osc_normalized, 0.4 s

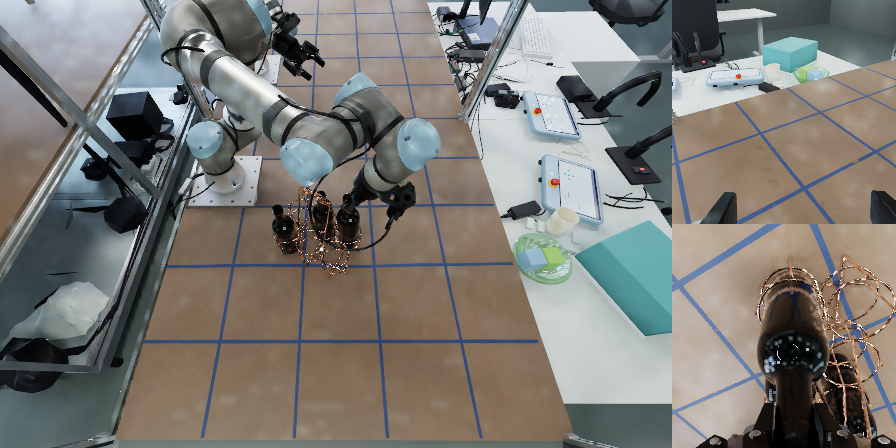R 465 -645 272, -36 21 -91, -49 -87 0, 30. L 366 -99 289, 79 -45 -43, -50 -87 0, 88. Camera 441 -1060 896, -1 49 -87, 100 0 -1

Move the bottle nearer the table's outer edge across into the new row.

[-0.005, 0.004, -0.110, 0.000, 0.000, 0.000, 1.00, 0.000, 0.000, 0.000, 0.000, 0.000, 0.000, -1.00]
